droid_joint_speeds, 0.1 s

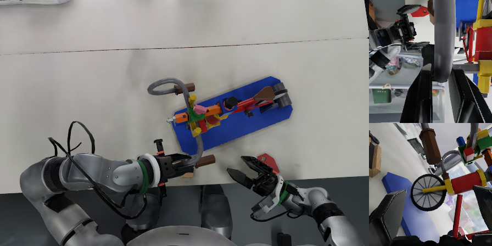R joints -14 -75 56 11 -40 -57 -60, 187 -129 99, 48 87 11, 38 -32 87, 70. L joints -71 60 -25 -38 55 -69 -24, 189 -6 203, 20 -75 -63, 96 29 -4, 12. Camera 176 -7 862, 15 2 -99, 3 -100 -1

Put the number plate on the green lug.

[0.18, -0.24, 0.22, -0.17, 0.76, -0.04, 0.36, 0.14, 0.09, -0.09, 0.26, 0.14, 0.33, -0.31, 0.46, 1.00]
